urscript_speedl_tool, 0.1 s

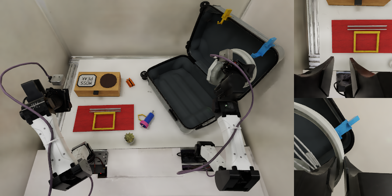R 439 502 464, 62 -21 75, 31 -82 -48, 13. L -371 671 365, -4 74 67, 100 1 5, 31. Camera 950, 1 86 52, 100 -2 0

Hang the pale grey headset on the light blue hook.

speedl(in_tool([0.000, 0.000, 0.000, 0.04, 0.03, 0.00]), a=5) # right
rq_move(255) # right
speedl(in_tool([0.000, 0.000, 0.000, 0.00, 0.00, 0.00]), a=5) # left
rq_move(162) # left
